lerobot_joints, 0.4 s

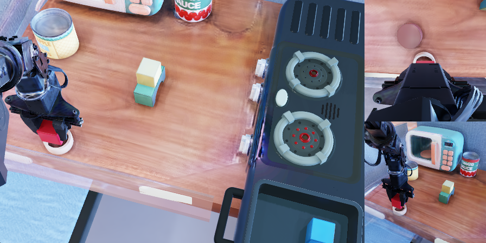R joints 24 9 33 0 47 21, 247 115 52, -2 -1 -100, 6 -100 1, 30. Camera 8 -146 611, 47 14 -87, 28 -96 0
{"j1.pos": 24.5, "j2.pos": 8.6, "j3.pos": 33.2, "j4.pos": 0.1, "j5.pos": 46.6, "j6.pos": 20.8, "grip.pos": 53}

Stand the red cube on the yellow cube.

{"j1.pos": 23.2, "j2.pos": 6.5, "j3.pos": 31.5, "j4.pos": 0.4, "j5.pos": 49.6, "j6.pos": 19.9, "grip.pos": 0}
